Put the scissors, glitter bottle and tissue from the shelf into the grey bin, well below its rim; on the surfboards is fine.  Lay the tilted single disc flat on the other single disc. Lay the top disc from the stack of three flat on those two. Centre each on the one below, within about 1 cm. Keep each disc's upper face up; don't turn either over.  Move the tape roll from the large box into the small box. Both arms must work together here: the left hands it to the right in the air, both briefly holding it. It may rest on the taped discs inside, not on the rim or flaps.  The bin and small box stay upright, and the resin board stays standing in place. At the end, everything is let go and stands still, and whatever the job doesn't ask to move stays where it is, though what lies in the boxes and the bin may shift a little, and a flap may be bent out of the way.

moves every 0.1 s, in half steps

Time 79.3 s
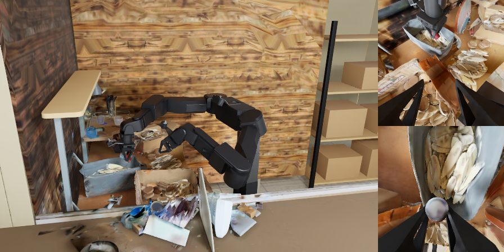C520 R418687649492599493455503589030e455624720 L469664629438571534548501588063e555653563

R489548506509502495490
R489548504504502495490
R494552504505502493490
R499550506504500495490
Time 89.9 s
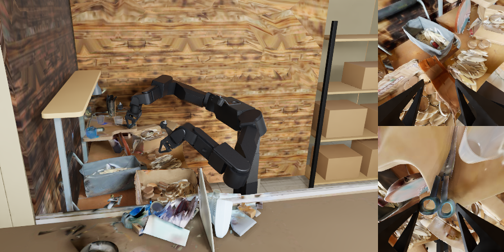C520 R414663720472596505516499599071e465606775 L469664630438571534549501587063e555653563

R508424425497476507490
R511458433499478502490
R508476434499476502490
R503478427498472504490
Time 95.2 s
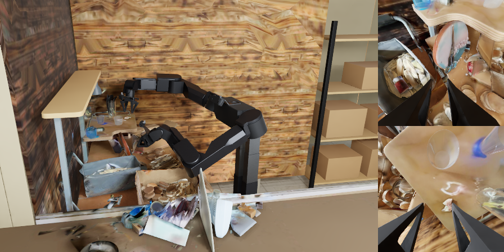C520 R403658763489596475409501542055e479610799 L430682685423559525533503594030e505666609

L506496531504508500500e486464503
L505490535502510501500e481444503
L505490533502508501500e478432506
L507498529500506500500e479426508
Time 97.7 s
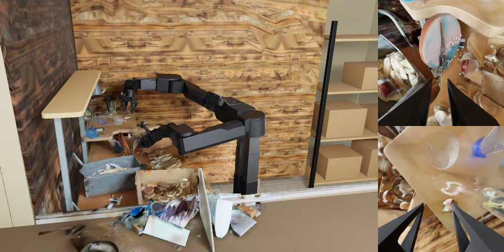C520 R403658763489596475409501542055e479610799 L430686692425560528535501594030e498638614

L474556500
L474552495
L476542496
L480534496
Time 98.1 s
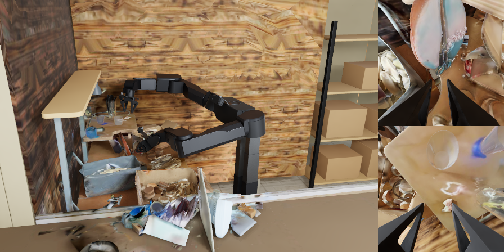C520 R403658763489596475409501542055e479610799 L427694693426561528535500594030e497642617

L487524494
L489522495
L488520497
L490524498
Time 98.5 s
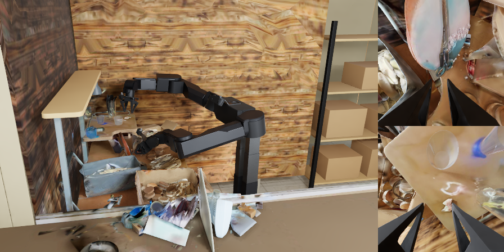C520 R403658763489596475409501542055e479610799 L425696693425561527535501594030e497644619

L490526498
L489524495
L489524495
L492518494
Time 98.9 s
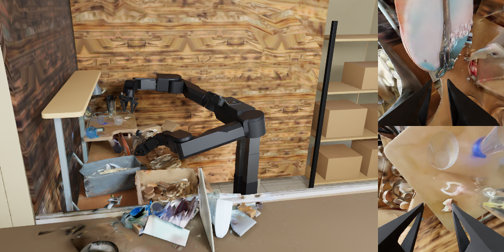C520 R403658763489596475409501542055e479610799 L424699693425561527535501594030e496646620

L495514496
L498510495
L498510495
L498510495
L498510495
L498510495
L498508495
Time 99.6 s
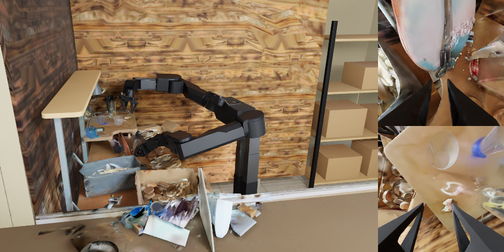C520 R403658763489596475409501542055e479610799 L424700693426561527534500594030e496646620

L497504497
hold
hold
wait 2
L495508502
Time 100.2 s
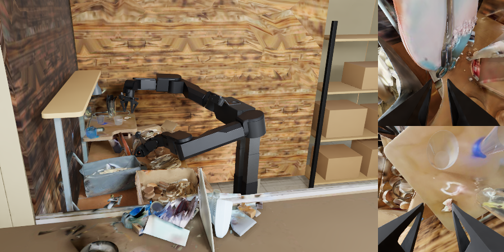C520 R403658763489596475409501542055e479610799 L423700693425561526534500594030e496647620

L488514503501502503500
L490512502
L491514501499500502500
L488510503
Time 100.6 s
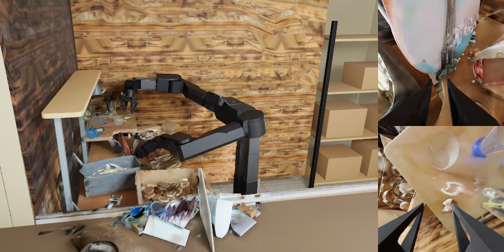C520 R403658763489596475409501542055e479610799 L421703694424559528535501594030e496649621

L490510502
L492508503502500501500
L490506502
L488510503
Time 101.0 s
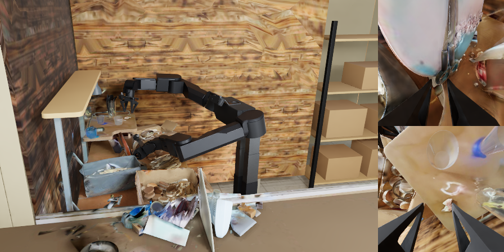C520 R403658763489596475409501542055e479610799 L419705694424559528535500594030e496650622

L487508505
L492504503
hold
hold
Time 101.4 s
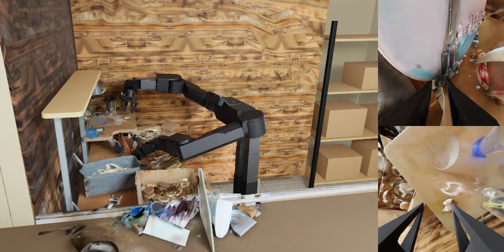C520 R403658763489596475409501542055e479610799 L418706695424559528535500594030e496651624

hold
L500500500500500500495
L500500500500500500495
L500500500500500500493
L500500500500500500493
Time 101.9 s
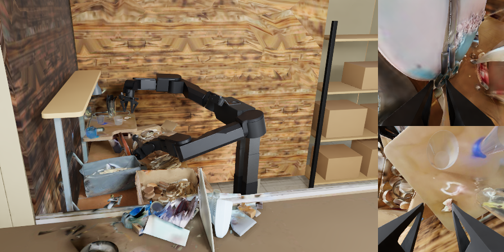C520 R403658763489596475409501542055e479610799 L418706695424559528535500594023e496651624

L500500500500500500493
L500500500500500500493
L500500500500500500493
L500500500498500499493
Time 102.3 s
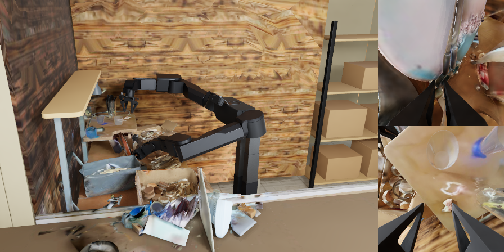C520 R403658763489596475409501542055e479610799 L418705695424558528535501594016e496651624

L500500500498500499494
L500500500500500500495
L500500500500500500507
hold
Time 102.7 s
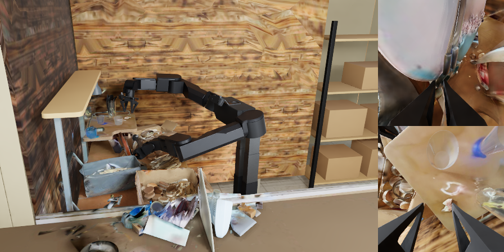C520 R403658763489596475409501542055e479610799 L418705695424558528535501594015e496651624

hold
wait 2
L504496500498500499490
L509490499
L516482503
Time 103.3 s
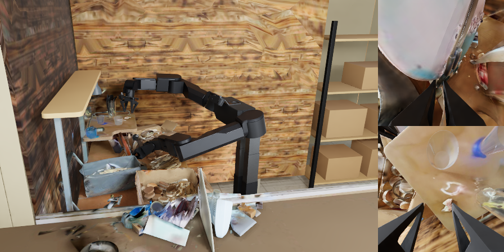C520 R403658763489596475409501542055e479610799 L419705695424559528535501594014e496650624

L521476502501502498491
L524470504502504501495
L520462498501502503495
L508470491501500503495
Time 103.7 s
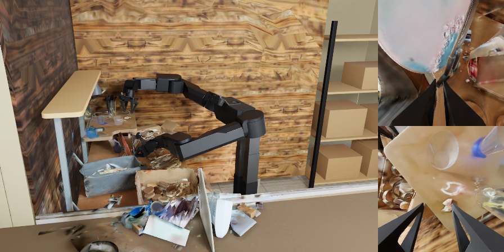C520 R403658763489596475409501542055e479610799 L423703697425560529536501593014e496649623

L499476491
L499484493
L499484491
L498484490
